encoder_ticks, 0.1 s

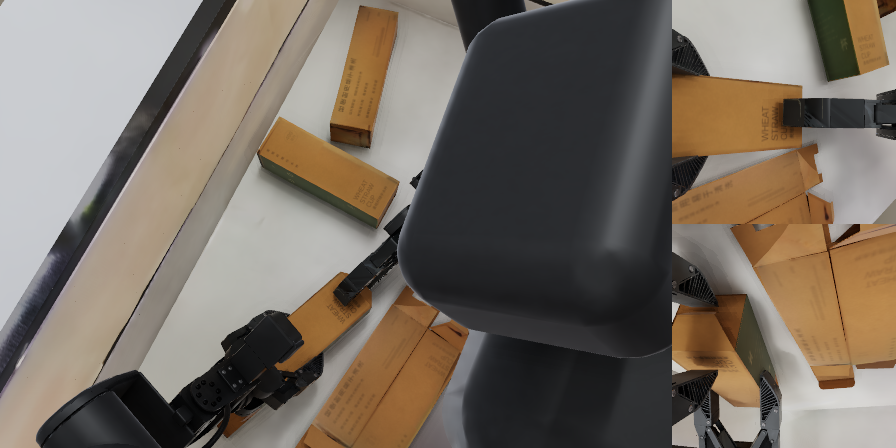R joints 108 -144 -21 -133 29 56 -27, 173 -4 53, 34 79 -52, 20 48 85, 59. L joints 74 151 15 -117 45 -9 -4, 207 84 46, -23 -55 -80, -92 39 0, 66. Camera 133 120 901, 11 -24 -97, -90 -44 0
3279,408,1813,536,2380,2681,1737,59,2887,3762,2218,715,2556,1942,2002,66

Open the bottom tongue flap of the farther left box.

3259,422,1836,519,2391,2683,1728,60,2888,3762,2218,715,2555,1943,2004,55
